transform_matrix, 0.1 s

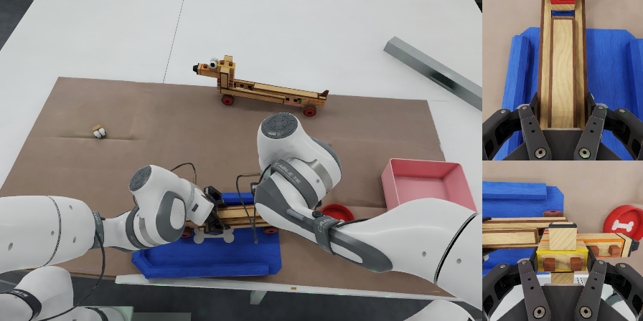R 351 -98 180, 0 -11 -99, 11 -99 11, 64. L 329 47 70, 7 -55 -83, -99 -12 0, 64. Camera 0 -1 975, 51 1 -86, 6 -100 2
right matrix: 0.994 0.112 0.004 0.351 0.111 -0.988 -0.108 -0.098 -0.008 0.108 -0.994 0.180; gripper: 0.064
left matrix: 0.102 -0.993 0.067 0.329 -0.826 -0.122 -0.550 0.047 0.554 0.001 -0.833 0.070; gripper: 0.064

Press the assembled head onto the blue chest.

right matrix: 0.993 0.116 -0.018 0.352 0.114 -0.988 -0.101 -0.096 -0.029 0.098 -0.995 0.178; gripper: 0.025
left matrix: 0.102 -0.992 0.069 0.330 -0.826 -0.123 -0.550 0.047 0.554 -0.001 -0.833 0.070; gripper: 0.024
